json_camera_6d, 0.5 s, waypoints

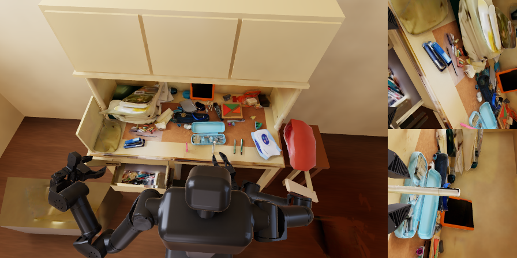R 141 159 1347, -36 -76 54, 93 -33 16, 35. L -481 172 1160, 44 -24 87, 83 48 -28, 94. Camera 1278, 1 -55 -84
{"right": {"position": [0.141, 0.159, 1.347], "rotation": [-0.057, -0.558, -0.828, 0.932, -0.327, 0.157], "gripper": 0.035}, "left": {"position": [-0.481, 0.172, 1.160], "rotation": [0.351, -0.842, -0.409, 0.829, 0.483, -0.283], "gripper": 0.094}}

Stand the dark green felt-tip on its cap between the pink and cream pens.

{"right": {"position": [0.172, 0.147, 1.354], "rotation": [-0.622, -0.491, -0.610, 0.707, -0.686, -0.168], "gripper": 0.037}, "left": {"position": [-0.481, 0.172, 1.160], "rotation": [0.351, -0.842, -0.409, 0.829, 0.483, -0.283], "gripper": 0.094}}
